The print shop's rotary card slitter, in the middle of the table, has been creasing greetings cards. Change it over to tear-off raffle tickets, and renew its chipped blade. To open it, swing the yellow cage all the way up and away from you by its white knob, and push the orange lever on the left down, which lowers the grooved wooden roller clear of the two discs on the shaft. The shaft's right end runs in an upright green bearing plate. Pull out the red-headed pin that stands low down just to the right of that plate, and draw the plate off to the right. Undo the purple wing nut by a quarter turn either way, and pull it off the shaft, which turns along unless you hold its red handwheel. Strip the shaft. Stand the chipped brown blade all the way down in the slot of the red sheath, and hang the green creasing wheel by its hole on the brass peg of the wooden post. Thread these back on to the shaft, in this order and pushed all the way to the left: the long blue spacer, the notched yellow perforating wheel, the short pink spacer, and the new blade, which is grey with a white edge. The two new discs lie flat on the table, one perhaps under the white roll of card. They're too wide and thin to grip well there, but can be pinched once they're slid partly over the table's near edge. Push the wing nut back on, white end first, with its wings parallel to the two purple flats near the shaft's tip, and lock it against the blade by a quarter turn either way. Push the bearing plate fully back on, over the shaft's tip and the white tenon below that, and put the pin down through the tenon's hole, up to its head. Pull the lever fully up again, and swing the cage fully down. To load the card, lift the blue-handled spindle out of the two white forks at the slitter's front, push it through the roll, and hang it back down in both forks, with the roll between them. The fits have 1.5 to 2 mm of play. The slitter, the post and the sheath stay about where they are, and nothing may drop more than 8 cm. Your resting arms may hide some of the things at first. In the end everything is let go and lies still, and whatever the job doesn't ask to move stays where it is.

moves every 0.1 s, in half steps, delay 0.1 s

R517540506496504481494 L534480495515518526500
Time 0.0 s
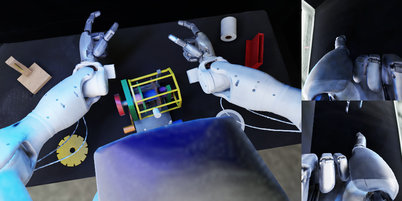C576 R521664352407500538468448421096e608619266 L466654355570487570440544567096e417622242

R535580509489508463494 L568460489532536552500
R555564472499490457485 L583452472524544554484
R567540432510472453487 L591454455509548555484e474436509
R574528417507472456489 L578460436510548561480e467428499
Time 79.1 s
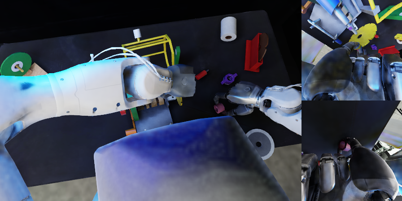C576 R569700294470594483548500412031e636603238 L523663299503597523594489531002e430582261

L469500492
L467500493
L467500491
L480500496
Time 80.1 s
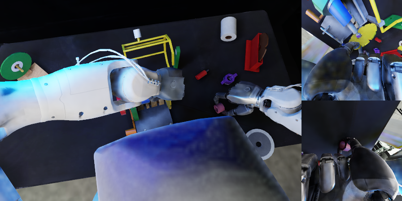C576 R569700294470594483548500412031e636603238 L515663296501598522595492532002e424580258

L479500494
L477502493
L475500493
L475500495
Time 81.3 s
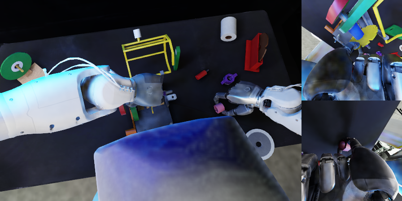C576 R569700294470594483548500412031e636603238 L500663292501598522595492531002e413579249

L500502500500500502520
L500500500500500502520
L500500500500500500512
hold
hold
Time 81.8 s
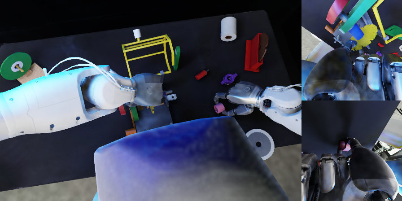C576 R569700294470594483548500412031e636603238 L500663292501598522595492531017e413578248

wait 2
L495466485500498490500
L490432469500496478500
L475450462500488449500
L463478454501482425500
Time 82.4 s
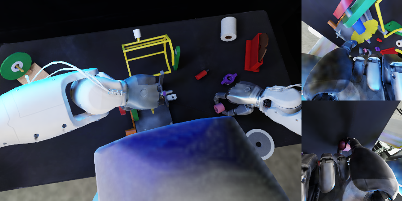C576 R569700294470594483548500412031e636603238 L499655287515596522592478534017e406579239

L450484467495468423500
L447478481491460427500
L446480493485456434522
L446484503478454440522
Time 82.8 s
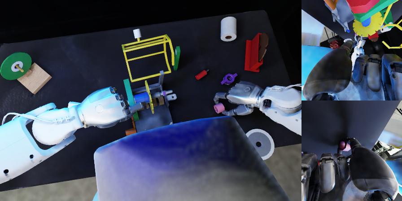C576 R569700294470594483548500412031e636603238 L489650281559575529555436554023e394591215

L449490510470454445529
L452498515464454446521
L456514515458458446527
L458526514454462446520
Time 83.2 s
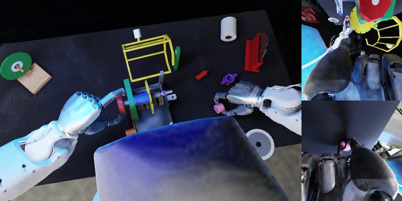C576 R569700294470594483548500412031e636603238 L478648284576553537502441581062e392594207

L465540509452464443522
L471554504450466443515
L480568498452470443508
L483580492455472442500e512562502
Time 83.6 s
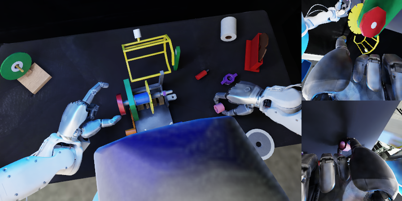C576 R569700294470594483548500412031e636603238 L470658286584532544459484590088e393600208

L490582488459478449500e515580466
L492584478464482456500
L495552485479488473500
L500516492493496493500e505516485
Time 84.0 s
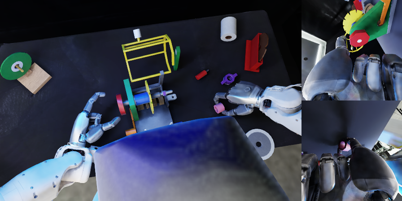C576 R569700294470594483548500412031e636603238 L468673285585515551447524581089e396614204

hold
hold
hold
hold
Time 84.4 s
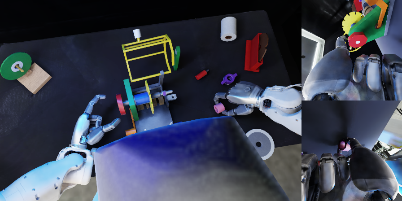C576 R569700294470594483548500412031e636603238 L468674284585514552447526580089e397616203

R489470502 L525506515
R478440506500502500490 L551510531
R445442517500508500490 L544506525
R416452524500510500490 L526502513502500500500e513528497
R403452523500510500490 L511502506502500500467e509522484
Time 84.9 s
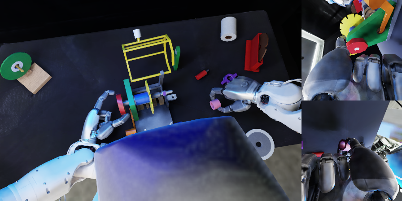C576 R560690296469594484545500411031e636601238 L475675289585514551447526581089e399621206

R403452525500510500490 L502504498500500500467
R405452525500510502490 L500500500500500500490
R403452523500510502490 L500500500500500500493
R418460520500508500490 L500500500500500500493e504510480
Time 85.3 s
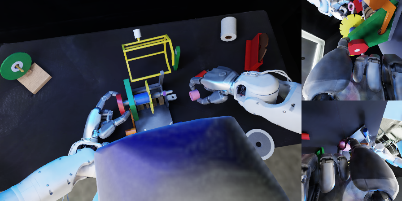C576 R539679301468594486537499407031e632604246 L476676289585514551447525581069e400624204

R432468515500506500490 L500500500500500500493e505512476
R464484507
R492496500
hold
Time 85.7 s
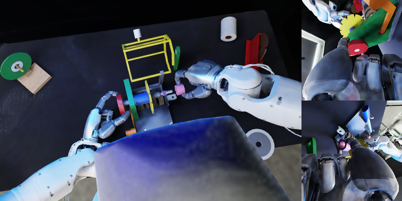C576 R528674304467594488534499406031e627607253 L476676289585514551447525581069e401625203

hold
hold
hold
hold
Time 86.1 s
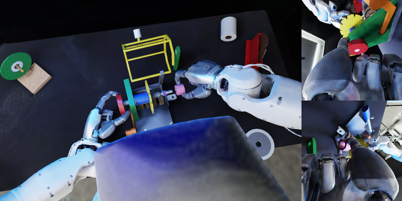C576 R528674304467594488534499406031e627607253 L476676289585514551447525581069e401625202

hold
hold
R482498496
R465496493
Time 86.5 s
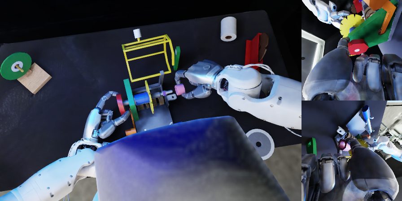C576 R527674304467594488533499406031e627607253 L476676289585514551447525581069e401625202

R455498489
R453500488
R462500488
R471500490
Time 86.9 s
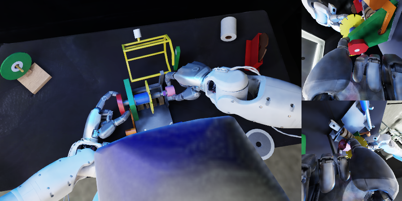C576 R519674302467594488533499406031e623610258 L476676289585514551447525581069e401625202

R473500492
R473500492
R463500490
R453500488
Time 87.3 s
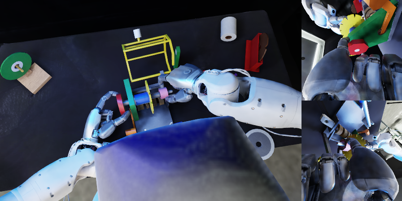C576 R512674300467594488533499406031e619612260 L476676289585514551447525581069e401625202

R459500490
R469500492
R485500495
R496500499
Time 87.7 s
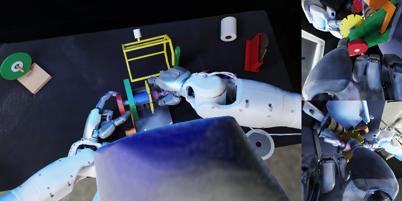C576 R505674298467594488534499406031e614615264 L476676289585514551447525581069e401625202

hold
hold
R498500500502500500519
R498500500502500500519
R498498500500500500515
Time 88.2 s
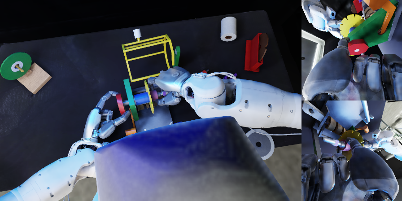C576 R505674298467594488533500406036e614615264 L476676289585514551447525581069e401625202

hold
hold
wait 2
R520464500494500501500
R539428500489502502500
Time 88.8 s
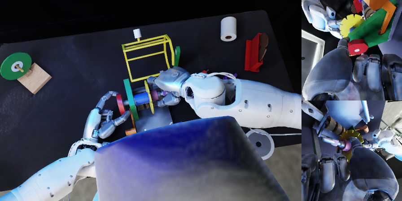C576 R505672298467594487534498406043e615614263 L476676289585514551447525581069e401625202

R571436480468510508500
R599454455444514515500
R612466453443520519500
R613474458449524518500
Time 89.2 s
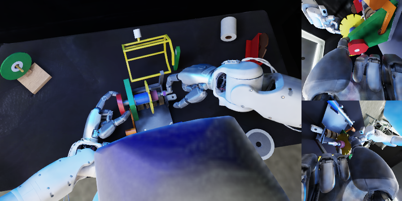C576 R522659291457582463527472408043e628604251 L476676289585514551447525581069e401625202

R617482457455528519500
R617488457459532520500
R619494459459534520500
R619498459461536521500
